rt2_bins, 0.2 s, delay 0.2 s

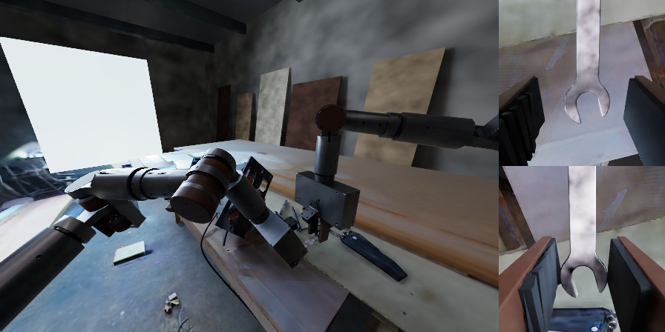R 499 -175 142, 0 0 -100, 91 42 0, 26. L 460 -92 125, 25 -50 -83, -90 -44 0, 44. Base. Camera 132 -2 437, 96 0 -29, 0 -100 -2

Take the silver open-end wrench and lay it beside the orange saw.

0 128 128 128 128 128 128 255 129 128 126 128 128 128 103 128 128 128
